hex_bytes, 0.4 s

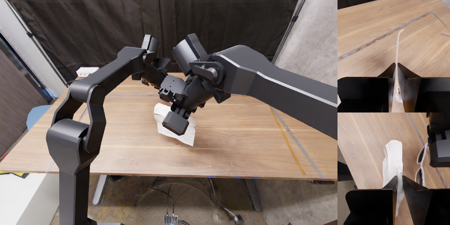R 24 322 316, -32 85 42, 44 -25 86, 7. L 1 363 487, 49 76 42, 77 -15 -62, 1. Camera 540, -1 73 69, 100 1 0

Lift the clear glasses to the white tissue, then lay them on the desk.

8077FD80D8087FD806FFF7FC8058087FD802807FFF
